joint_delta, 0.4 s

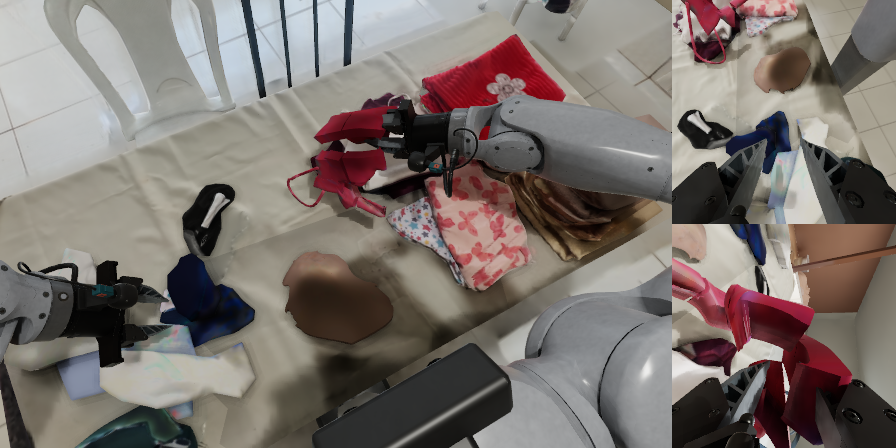R joints 28 -3 -52 -111 -15 -20 -3, 453 -211 247, 65 67 -37, 27 25 93, 34. L joints 0 -10 5 -110 -29 14 -78, 315 228 222, -9 -46 -89, -98 18 1, 39. Camera 103 31 824, 35 -18 -92, -45 -89 0

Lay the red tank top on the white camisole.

R506552504555539587542466 L534674539440600394500501
